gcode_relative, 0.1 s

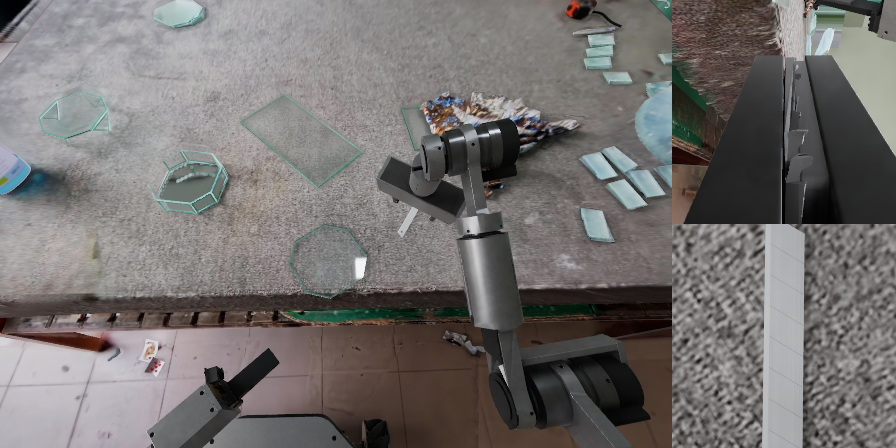R 577 -346 46, 36 -21 -91, -54 -84 -1, 72. L 287 -60 27, 66 -75 -10, 7 -7 99, 0. Camera 241 -165 580, 48 -2 -88, -2 -100 1

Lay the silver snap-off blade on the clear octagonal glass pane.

T1 G91 G1 X-1.6 Y0.1 Z-1.9 A0.0 B0.3 C0.0 S72.0
